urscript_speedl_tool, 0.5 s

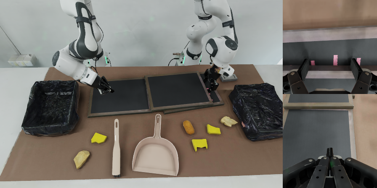R -172 752 587, 61 79 8, 12 1 -99, 0. L 448 862 712, -5 100 0, 12 0 -99, 81. Camera 889, 0 80 60, 100 0 0

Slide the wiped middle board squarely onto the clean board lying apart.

speedl(in_tool([0.000, 0.000, 0.000, 0.00, 0.00, 0.00]), a=5) # right
rq_move(255) # right
speedl(in_tool([-0.145, 0.003, 0.014, 0.00, 0.00, 0.02]), a=5) # left
rq_move(21) # left
